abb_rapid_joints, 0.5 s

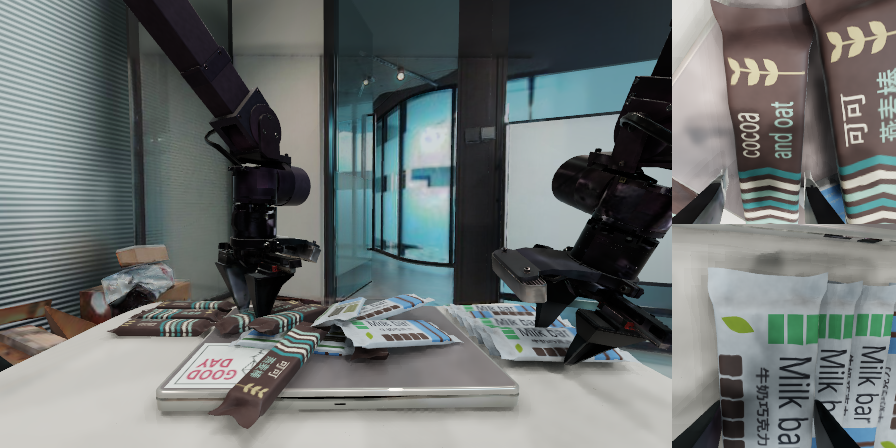R joints 0 102 40 -7 -12 -90, 323 -267 28, 31 21 -93, 95 0 32, 49. L joints -28 130 92 -50 -4 17, 376 109 41, 2 3 -100, -70 -71 -4, 46. Camera -34 -11 181, 100 1 -5, 1 -100 0
T_ROB_R: MoveAbsJ [0.2,101.8,40.4,-7.2,-11.8,-89.9], vmax, fine, tool0;
T_ROB_R: g_MoveTo 49.4;
T_ROB_L: MoveAbsJ [-27.9,129.8,92.1,-49.7,-4.1,16.8], vmax, fine, tool0;
T_ROB_L: g_MoveTo 45.7;

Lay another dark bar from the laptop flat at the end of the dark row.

T_ROB_R: MoveAbsJ [0.3,103.0,40.2,-5.8,-11.1,-89.4], vmax, fine, tool0;
T_ROB_R: g_MoveTo 6.8;
T_ROB_L: MoveAbsJ [-27.8,130.4,91.1,-48.1,-3.5,17.1], vmax, fine, tool0;
T_ROB_L: g_MoveTo 46.2;
